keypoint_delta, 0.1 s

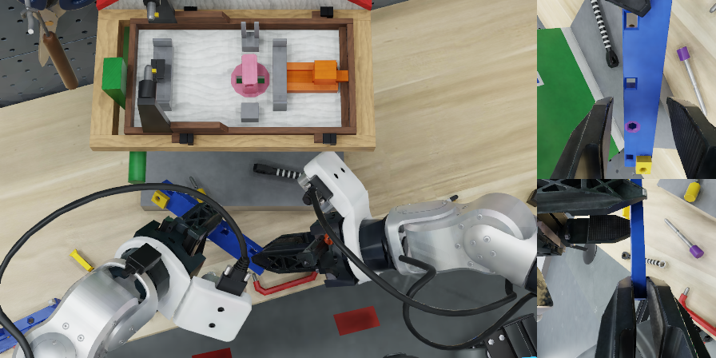R -3 696 113, -88 48 -2, 40 75 52, 9. L -61 698 143, 41 73 55, -42 68 -60, 37. Camera 791, 0 96 26, 100 0 0

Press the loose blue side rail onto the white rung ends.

R500500500503507505496493495 L505506503502497504498502498
